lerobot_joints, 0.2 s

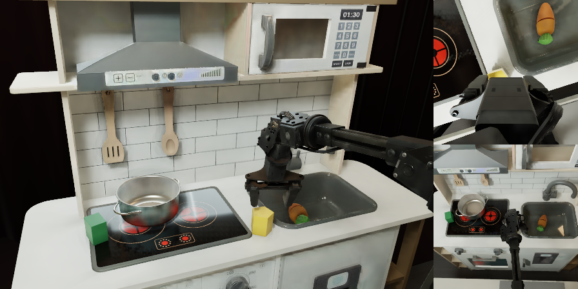R joints 2 -9 20 -7 66 26, 288 -7 68, 23 -9 -97, -38 -92 -1, 49. Camera -182 318 407, 84 -39 -39, -41 -91 2
{"j1.pos": 1.8, "j2.pos": -9.4, "j3.pos": 19.7, "j4.pos": -6.6, "j5.pos": 66.5, "j6.pos": 26.0, "grip.pos": 98}

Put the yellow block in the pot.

{"j1.pos": 4.0, "j2.pos": -10.4, "j3.pos": 20.5, "j4.pos": -7.7, "j5.pos": 66.7, "j6.pos": 28.6, "grip.pos": 100}
